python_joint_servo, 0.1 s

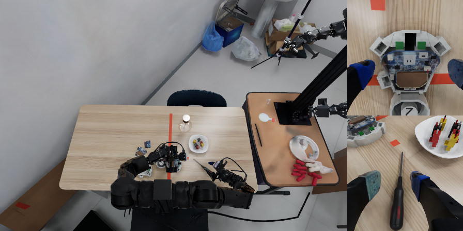R joints 6 59 -60 54 25 27 51, 223 -234 76, 56 70 -45, 78 -63 0, 36. L joints -39 -9 71 64 -28 -35 53, 250 -46 38, -1 -31 -95, -100 1 1, 90. Camera -127 -34 1291, 49 1 -87, 2 -100 1
right.servo_j([0.112, 1.021, -1.044, 0.948, 0.429, 0.473, 0.892])
right.gripper.move(0.036)
left.servo_j([-0.673, -0.159, 1.248, 1.119, -0.490, -0.608, 0.921])
left.gripper.move(0.090)

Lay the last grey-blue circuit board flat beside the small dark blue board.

left.servo_j([-0.672, -0.152, 1.252, 1.107, -0.479, -0.605, 0.908])
left.gripper.move(0.049)
